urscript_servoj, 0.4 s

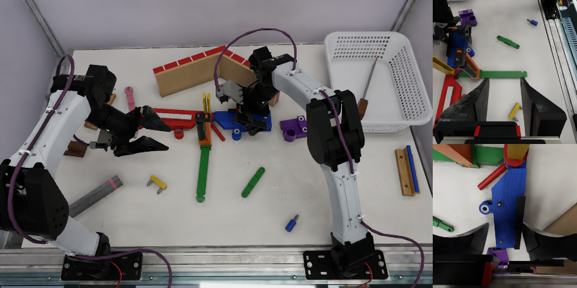R joints 22 131 108 -57 -28 -66, 417 -85 26, -3 48 -88, 100 2 -2, 80. L joints -7 89 77 -76 39 -94, 255 137 203, -5 -64 -77, -100 8 0, 50. Camera -177 -14 929, 50 3 -87, 0 -100 -3
servoj([0.3755, 2.2908, 1.8799, -0.9939, -0.4801, -1.1598]) # right
rq_move(25) # right
servoj([-0.1297, 1.5501, 1.3449, -1.3291, 0.6889, -1.6375]) # left
rq_move(113) # left

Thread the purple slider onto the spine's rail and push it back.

servoj([0.3762, 2.2924, 1.8605, -0.9501, -0.4871, -1.1575]) # right
rq_move(111) # left
